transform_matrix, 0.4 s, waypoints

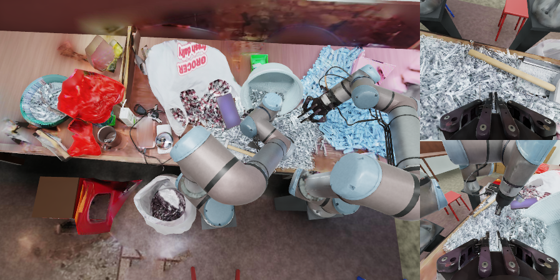R 362 -160 163, -23 60 -76, 93 36 0, 20. L 327 30 24, -19 7 -98, -3 100 8, 6. Camera 10 283 1208, 27 -2 -96, -9 -100 0
right matrix: -0.276 0.933 -0.231 0.362 0.711 0.360 0.604 -0.160 0.646 0.002 -0.763 0.163; gripper: 0.020
left matrix: -0.981 -0.025 -0.194 0.327 -0.040 0.997 0.071 0.030 0.191 0.077 -0.979 0.024; gripper: 0.006

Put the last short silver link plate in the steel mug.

right matrix: -0.276 0.933 -0.233 0.362 0.712 0.361 0.603 -0.160 0.646 0.001 -0.763 0.163
left matrix: -0.981 -0.025 -0.194 0.319 -0.040 0.997 0.071 0.077 0.192 0.077 -0.978 0.099; gripper: 0.005
